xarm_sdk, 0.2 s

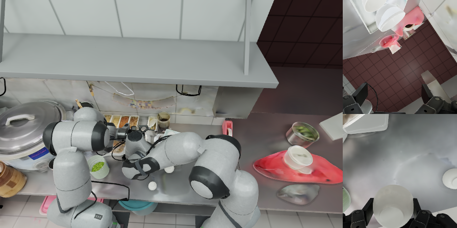R 287 185 121, -6 17 -98, -44 -89 -12, 64. L 472 67 205, -1 -100 -4, 80 -3 60, 88. Camera -130 -54 1144, 65 1 -76, 4 -100 2
right.set_servo_cartesian([286.6, 184.8, 121.3, -172.8, 7.5, -25.6])
right.set_gripper_position(616)
left.set_servo_cartesian([472.5, 67.3, 204.9, 93.5, 53.3, 2.2])
left.set_gripper_position(846)

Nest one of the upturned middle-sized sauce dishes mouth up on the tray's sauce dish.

right.set_servo_cartesian([292.8, 147.8, 153.3, -168.0, 10.3, -21.6])
right.set_gripper_position(226)
left.set_servo_cartesian([475.9, 67.3, 206.1, 95.4, 58.1, 2.8])
left.set_gripper_position(850)
